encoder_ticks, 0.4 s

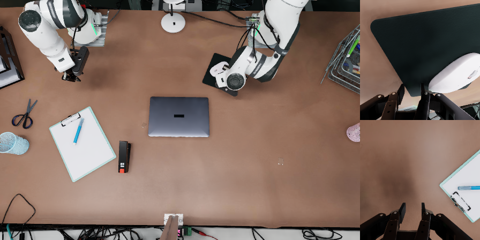R joints 10 -20 3 -161 1 140 -66, 351 -447 154, -1 0 -100, 98 -19 -1, 37. L joints -20 23 -13 -136 -4 120 -1, 236 326 17, -60 23 -77, -47 -88 10, 37. Camera 858 28 1039, -31 0 -95, -1 100 0
2164,1815,2082,217,2054,3644,1291,37,1820,2313,1903,499,1998,3411,2037,37

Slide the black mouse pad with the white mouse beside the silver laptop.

2164,1815,2082,217,2054,3644,1291,38,1812,2313,1875,471,1935,3457,2001,37
